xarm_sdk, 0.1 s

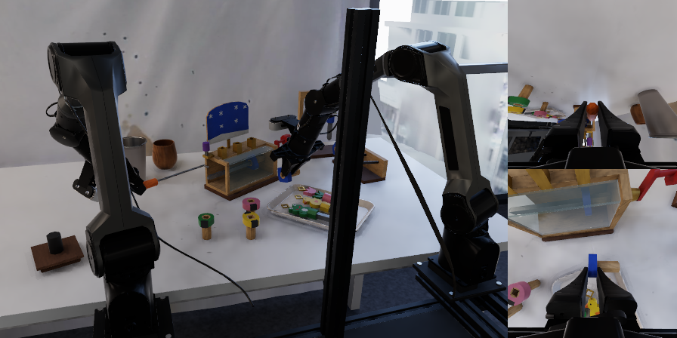R 409 -86 81, 38 21 -90, 40 -91 -4, 14. L 372 298 85, 33 -49 -81, 84 54 2, 18. Camera -578 232 528, 90 -20 -40, -22 -98 0
right.set_servo_cartesian([408.9, -86.5, 81.2, -177.4, -25.4, 22.7])
right.set_gripper_position(117)
left.set_servo_cartesian([372.1, 298.3, 85.4, 178.4, 36.2, 121.7])
left.set_gripper_position(150)

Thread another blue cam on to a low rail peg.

right.set_servo_cartesian([442.5, -154.7, 85.9, -174.6, -27.2, 14.1])
right.set_gripper_position(0)
left.set_servo_cartesian([374.0, 299.1, 87.5, 178.2, 35.9, 121.2])
left.set_gripper_position(0)
